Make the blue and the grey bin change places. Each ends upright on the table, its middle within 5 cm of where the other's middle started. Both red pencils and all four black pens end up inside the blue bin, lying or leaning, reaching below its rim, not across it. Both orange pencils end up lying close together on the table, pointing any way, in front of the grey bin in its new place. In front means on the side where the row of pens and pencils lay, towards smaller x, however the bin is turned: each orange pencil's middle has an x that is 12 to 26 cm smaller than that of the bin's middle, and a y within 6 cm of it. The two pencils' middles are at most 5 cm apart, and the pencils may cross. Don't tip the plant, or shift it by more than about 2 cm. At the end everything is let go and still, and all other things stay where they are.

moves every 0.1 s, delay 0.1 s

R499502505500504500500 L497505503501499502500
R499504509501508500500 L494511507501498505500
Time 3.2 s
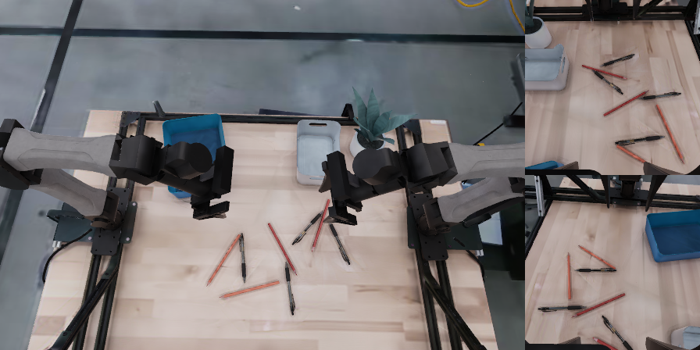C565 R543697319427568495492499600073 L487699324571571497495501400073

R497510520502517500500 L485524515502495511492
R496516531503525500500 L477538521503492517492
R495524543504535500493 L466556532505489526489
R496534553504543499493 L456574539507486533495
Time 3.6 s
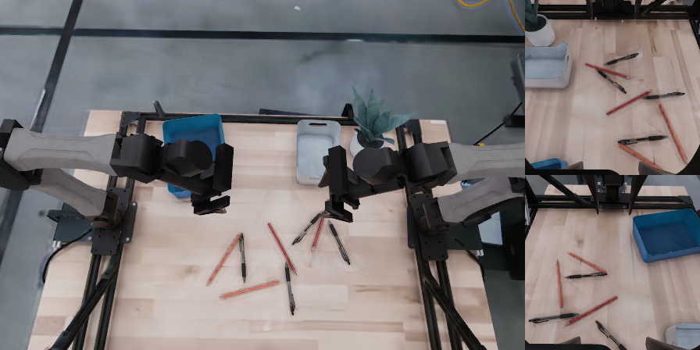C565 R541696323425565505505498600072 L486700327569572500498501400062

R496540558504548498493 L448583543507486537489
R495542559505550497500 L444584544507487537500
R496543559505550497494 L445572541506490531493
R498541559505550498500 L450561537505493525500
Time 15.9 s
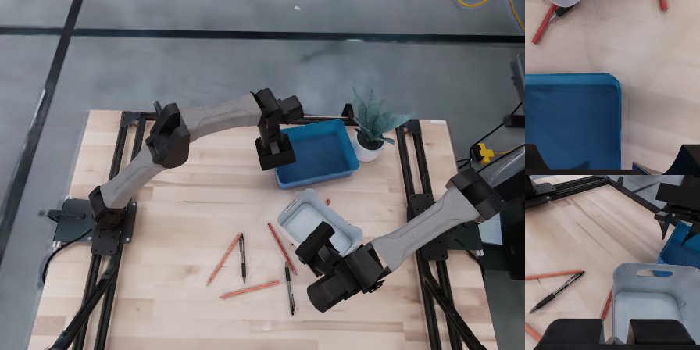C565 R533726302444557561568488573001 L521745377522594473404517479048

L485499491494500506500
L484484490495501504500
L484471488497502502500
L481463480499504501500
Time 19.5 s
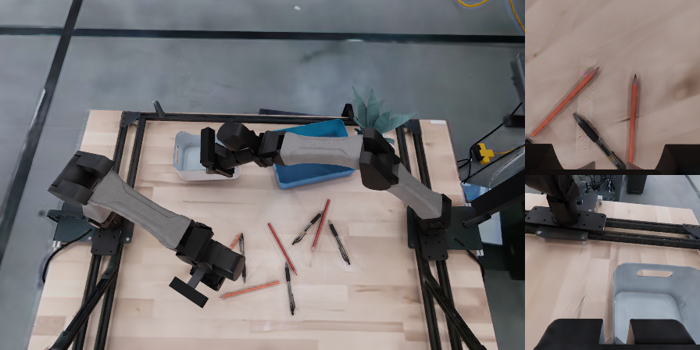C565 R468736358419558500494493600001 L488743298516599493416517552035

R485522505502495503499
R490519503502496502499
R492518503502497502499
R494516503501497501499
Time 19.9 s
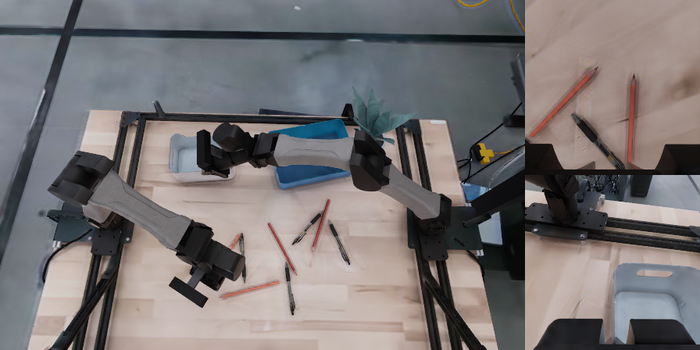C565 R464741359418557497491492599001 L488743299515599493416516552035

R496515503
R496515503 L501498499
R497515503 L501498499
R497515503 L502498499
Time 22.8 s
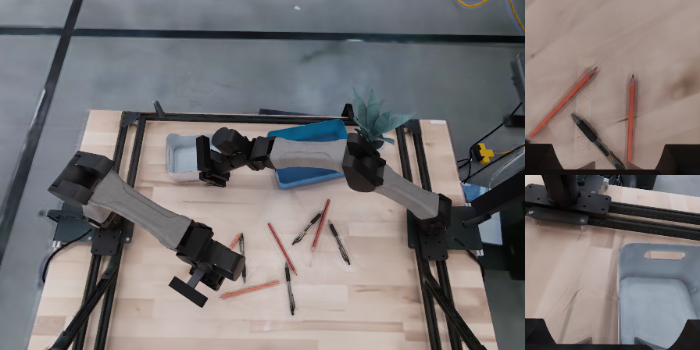C565 R465750360421561494488493599047 L488743299515599494416516553035

R490446502502500508500
R489431501503501510500
R488416500503501512500
R490403498505500514500
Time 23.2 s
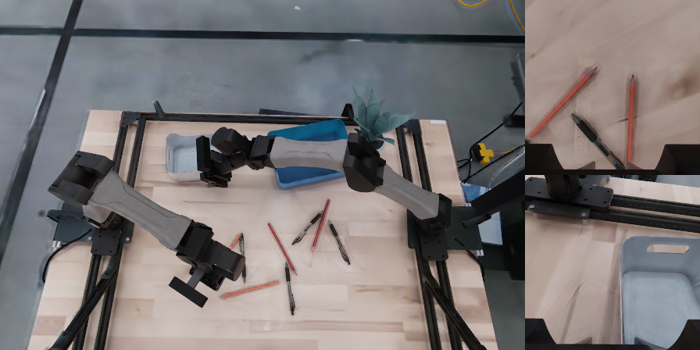C565 R466749359423563494487495599047 L488743299515599494416516553035

R493391495506499515500
R504391491508496511500
R512389488510494508500
R527402481512489502496
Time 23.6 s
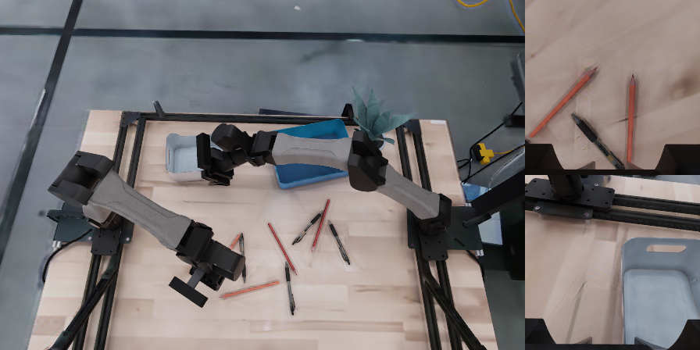C565 R470744358426567493487496599047 L488743299515599494416516553035

R540419473514484496500
R555441466516481490494
R567462462518478484500
R574475462519477482500
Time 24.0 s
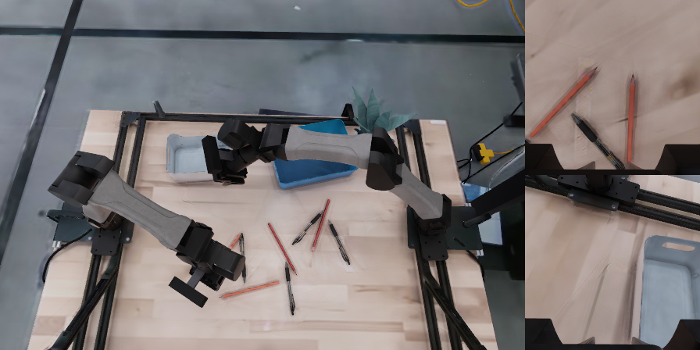C565 R483735351436576488472492596042 L488743299515599494416516553035

R575478466520476482500
R574476470521476484494
R570473473521476487494
R565474475520477490495
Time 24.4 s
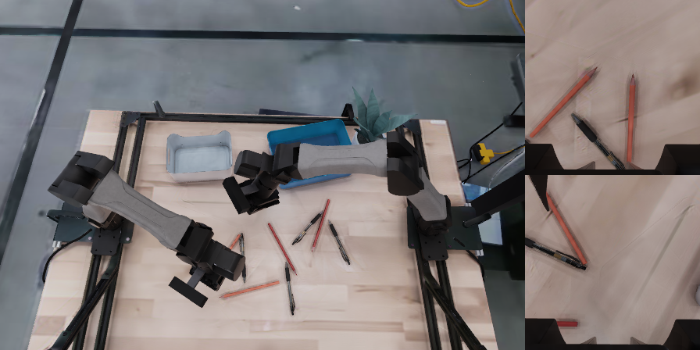C565 R511743337468593484447496585035 L488743299515599494416516553035

R561477477519478492500
R549480482516483497500
R538482486513487502500
R518479493510492508500
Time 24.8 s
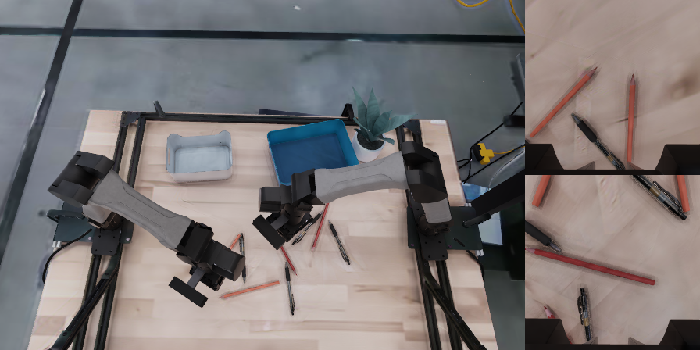C565 R537748326494599491430502572034 L488743299515599494416516553035

R501476497507495513500
R482471500505496518500
R473468501504497520500
R468466501504497521500
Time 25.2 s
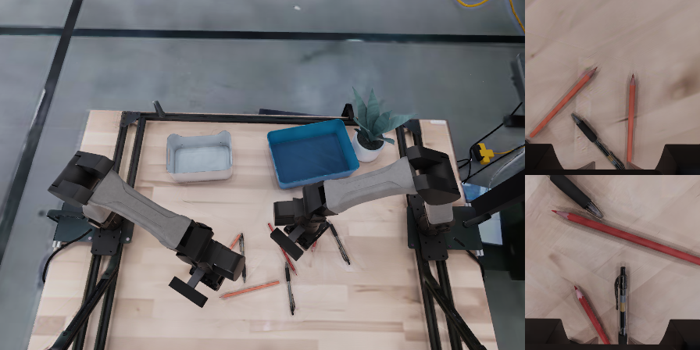C565 R548751325503600494428506569034 L488743299515599494416516553035

R468466501504497520500
R469466501504497519500
R470467500503497519500
R472468500503498518500
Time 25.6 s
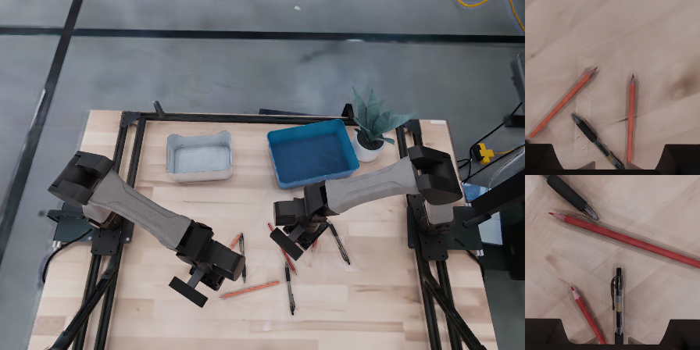C565 R547751325500600495427503569034 L488743299515599494416516553035

R478474500502498514500
R485482501501499509500
R492491500500499504500
R496496500
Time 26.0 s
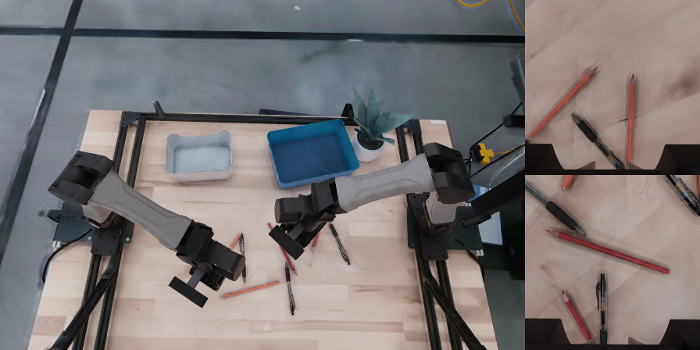C565 R541744325486599498426491567034 L488743299515599494416516553035

R497496499
R498497499
R499498500
hold
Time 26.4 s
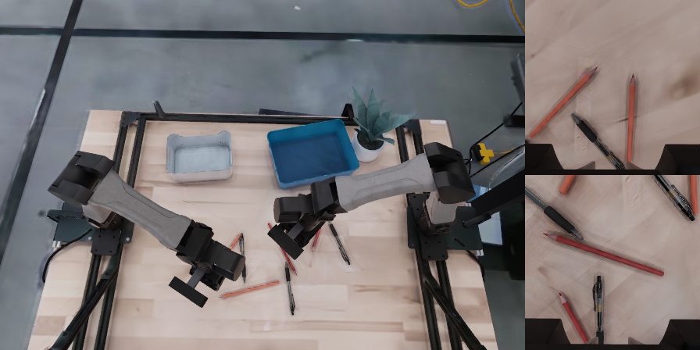C565 R539743325485599498426490567034 L488743299515599494416516553035

R503501500
R503501500
R502501500
R503501500
R502501500
R502501500
R502501500
R502501500
R502501500
R502500500
R506514500501500495500 L496514502501499504500
R509527501501500490500 L492527504503499508500
R512535501501500487500 L489536505505499511500
R515543502501500485500 L486542506506499513500
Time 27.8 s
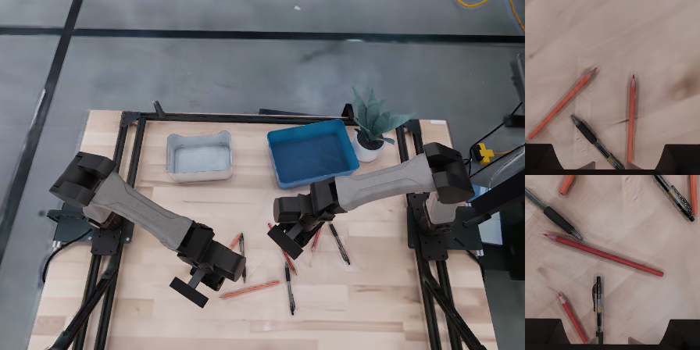C565 R539744325486599498426491567034 L488745299513599494416514553035

R513533501501500488500 L488531505504499510500
R510521501501500492500 L492518504502499506500
R507513501501500495500 L494509503501499503500
R507512501501500495500 L494508502501499503500
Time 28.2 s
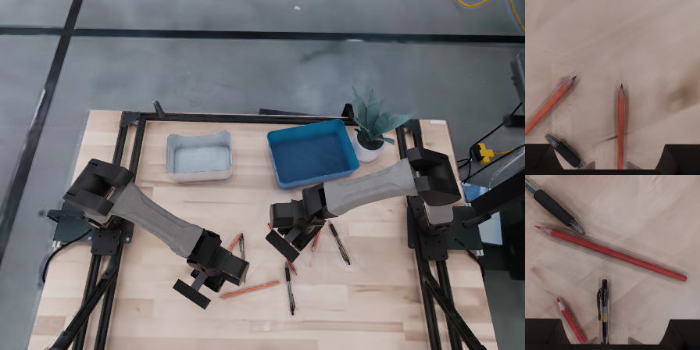C565 R541751325493600499425496566034 L486753300505600498415506553035

R507512501500500495500 L494508502502499503500
R507513501500500495500 L494508503502499503500
R508516501501500494500 L493512503502499504500
R509518500501500493500 L492515504502499505500
R509517501501500493500 L491516504502500506500
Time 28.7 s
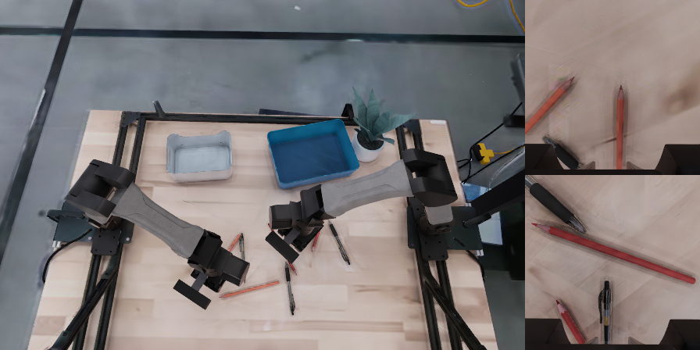C565 R542754325497600499425498566034 L485754300504600498415504553035

R509515501500500494500 L491516504502500506500
R507512501500500495500 L492514503502500505500
R506511501500500496500 L492513503502500505500
R507511501500500496466 L492512503502500504465
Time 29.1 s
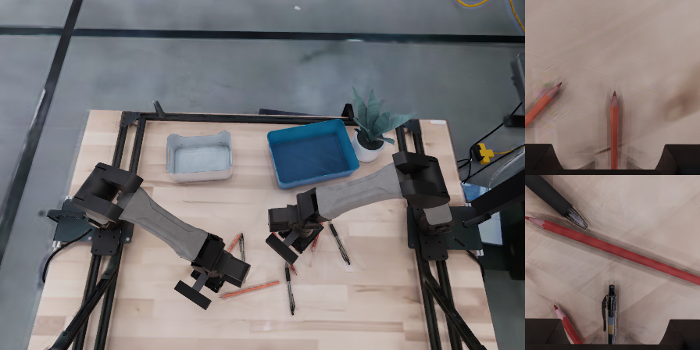C565 R544757325501600499425501566034 L484757300500600500415500553035

R507513500501500495466 L492513503502500505465
R508512499500500495481 L490513504503500506478
R508512499500501495492 L489513505503500506494
R508512500500501495492 L489513504503500506494
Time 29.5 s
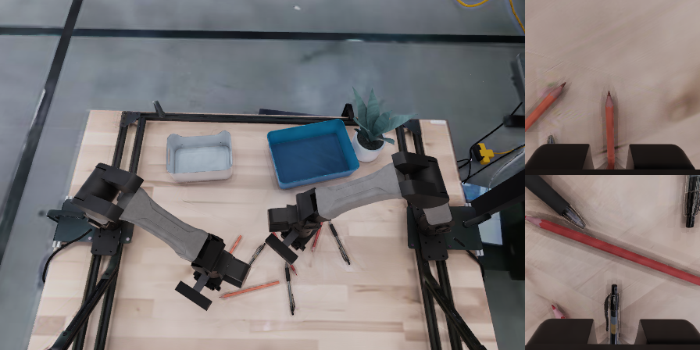C565 R544757326501600500425501566008 L485757300501600500415501552006

R508512500500501495492 L489513505503500506494
R508512500500501495492 L489513505502500506494
R508512500500501496492 L489513505502500506494
R508512500499501496492 L489513504502501506494
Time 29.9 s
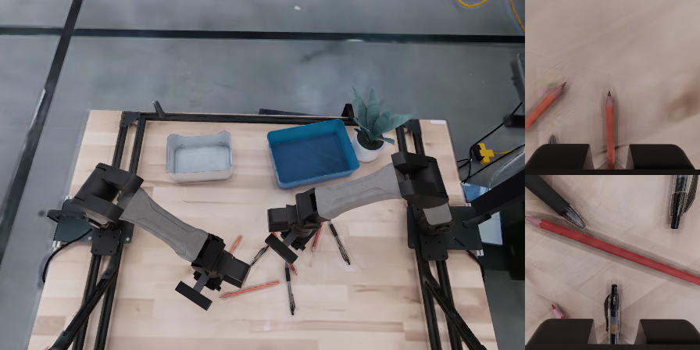C565 R544757326502600500425501566008 L485757300501600500415501552006

R508512500499501496492 L489513505503500506494
R508505500499501496492 L489506504503501506494
R507498499499500496492 L489499504503501506494
R507481499500501496492 L489482505502500506494
R506464499499501496492 L490466505502500506494
R503449510499506498492 L492452506501495503495
R501440520499511501492 L493443508499490500495
R504442540500522502492 L490450516497479497495
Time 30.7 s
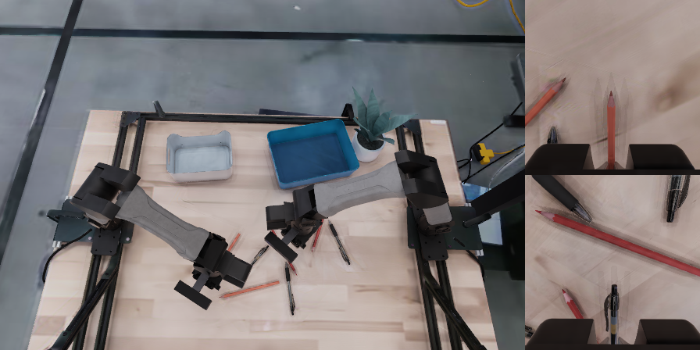C565 R544750327506600500426505567008 L484751300498600502414497551006

R507446555500530502492 L486461523496471496495
R510457567500538502492 L483478529495463496495
R511464573500542502492 L480490530494458497495
R511472571500542502492 L479497529493456496495
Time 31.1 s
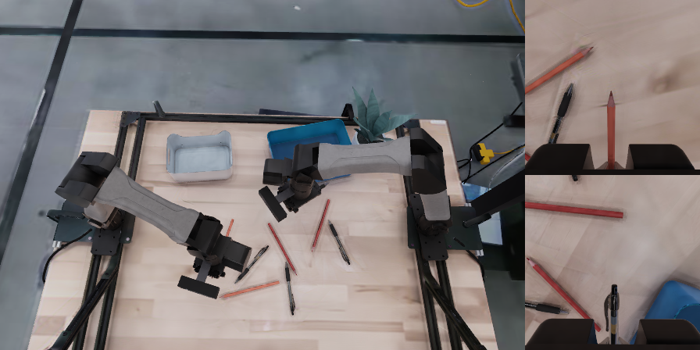C565 R544736346504600499449503586008 L483741307503600499403504525006

R508480567500541501492 L484498527493454493495
R507500552499535499492 L488496525492454490495
R507516539498529497492 L491494524492454489495
R507535520498519497492 L492496523492454489495
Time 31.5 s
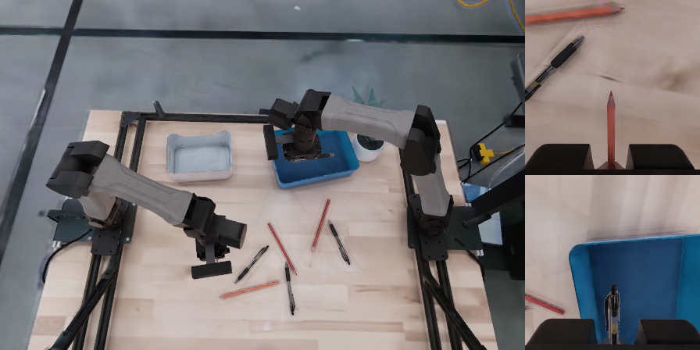C565 R546731370499600500488500599008 L477742318508600498402507481006

R502547508498512498492 L493497523493455489495
R497551501500507501492 L490507519495460494495
R494555501500505502492 L488514517496466498495
R491546502501504504492 L487522511498475504495
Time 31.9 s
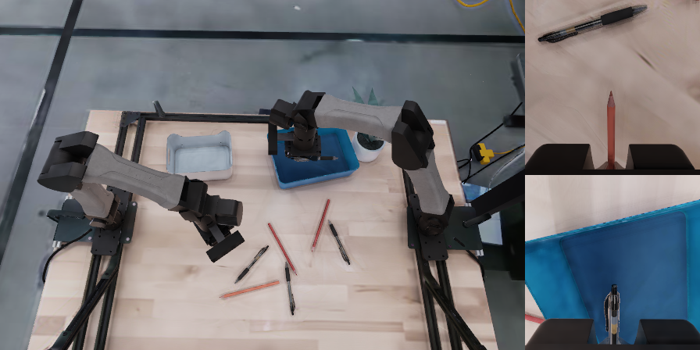C565 R550742373506600497500503600008 L474744326515599498420511441006

R488535504502503505492 L485529508500483509495
R488521504502503506492 L487529505500490510495
R490513503502503505492 L487526504501494510495
R493509501501503504516 L490515504501496506495
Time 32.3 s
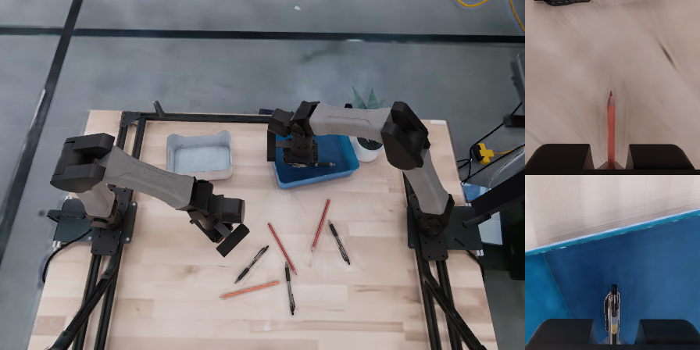C565 R549751373504600497500503600008 L470752328507600499430504429006

R495508500501503503516 L494507503501498503495
R497501499500503502515 L496503503
R497495499500502502500 L496503503
R497477499 L495506503501499503495
